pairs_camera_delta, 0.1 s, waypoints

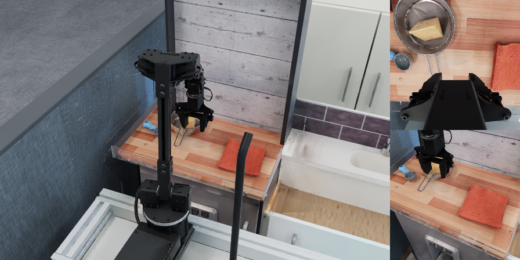R -3 -15 1126, 0 77 64, 94 22 -27, 40. Camera 767, -1 -78 -62

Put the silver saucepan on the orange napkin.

position x=-21 y=-4 z=+20 rotation rx=-0.2 ry=-4.7 rz=-3.7 grip=+1
